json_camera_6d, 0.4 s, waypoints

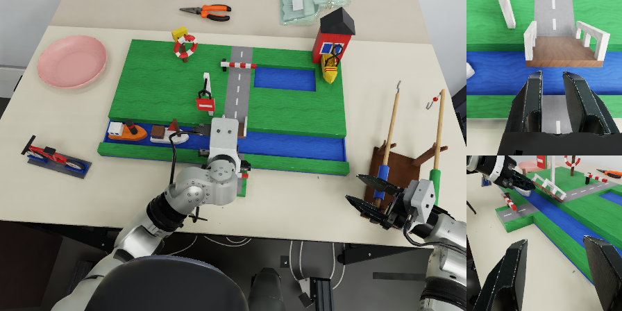R 232 62 555, -81 -46 36, 58 -74 35, 44. L -12 -28 649, 7 -47 88, 100 8 -4, 17. Camera 660, 0 -42 -91
{"right": {"position": [0.232, 0.062, 0.555], "rotation": [-0.100, -0.490, -0.866, 0.578, -0.737, 0.351], "gripper": 0.044}, "left": {"position": [-0.012, -0.028, 0.649], "rotation": [0.048, -0.877, -0.478, 0.996, 0.076, -0.040], "gripper": 0.017}}

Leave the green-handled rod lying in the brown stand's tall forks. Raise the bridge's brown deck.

{"right": {"position": [0.232, 0.062, 0.555], "rotation": [-0.101, -0.490, -0.866, 0.577, -0.738, 0.350], "gripper": 0.045}, "left": {"position": [-0.005, -0.071, 0.655], "rotation": [0.041, -0.773, -0.633, 0.997, 0.076, -0.028], "gripper": 0.016}}
